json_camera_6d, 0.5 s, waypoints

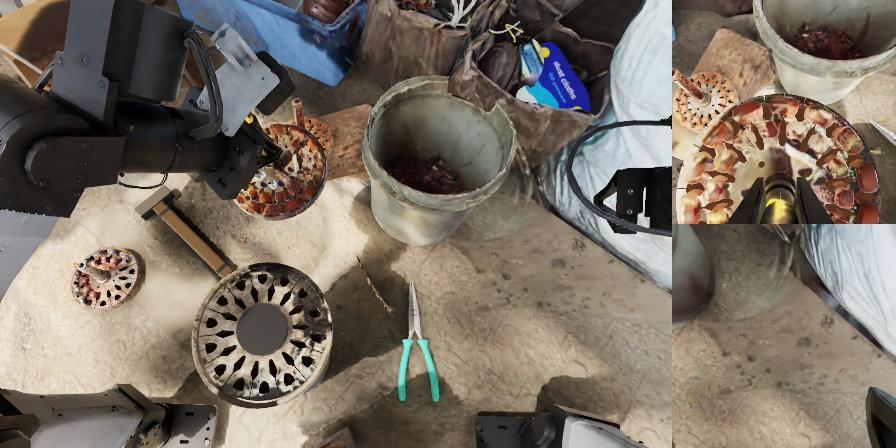R 367 -27 450, 5 -7 100, 100 0 -5, 98. L -80 -89 442, 50 -12 86, 67 68 -30, 16. Camera 723, -2 -42 -91
{"right": {"position": [0.367, -0.027, 0.450], "rotation": [-0.006, -0.998, -0.067, 0.999, -0.003, -0.046], "gripper": 0.098}, "left": {"position": [-0.080, -0.089, 0.442], "rotation": [0.543, -0.724, -0.424, 0.672, 0.678, -0.297], "gripper": 0.016}}

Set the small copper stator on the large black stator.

{"right": {"position": [0.367, -0.027, 0.450], "rotation": [-0.006, -0.998, -0.067, 0.999, -0.003, -0.046], "gripper": 0.098}, "left": {"position": [-0.063, -0.048, 0.358], "rotation": [0.523, -0.661, -0.538, 0.613, 0.730, -0.302], "gripper": 0.000}}
